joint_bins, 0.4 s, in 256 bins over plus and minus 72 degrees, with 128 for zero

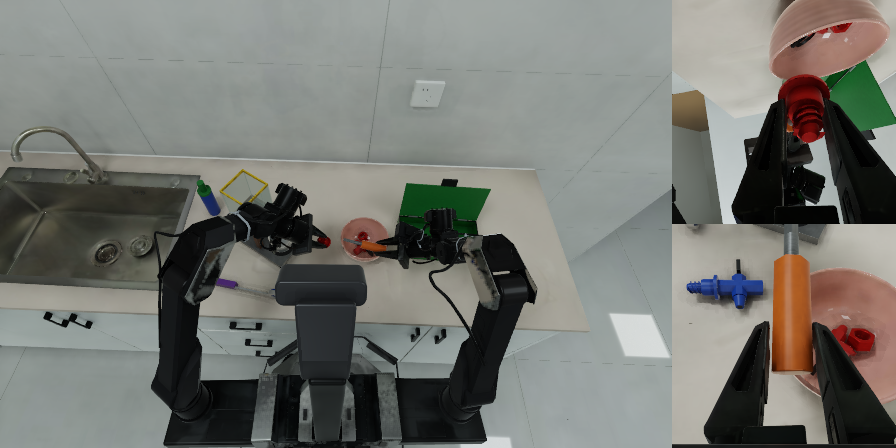R joints 8 106 -51 -9 56 -53, 346 -142 138, 19 89 -42, 98 -20 4, 22. L joints -36 115 -90 25 -21 -125, 357 17 159, 15 -63 -76, 98 0 20, 21. Camera -95 -14 981, 52 -1 -85, 0 -100 1

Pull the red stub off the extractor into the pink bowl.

116 132 113 151 129 115 0 119 142 102 136 147 125 0
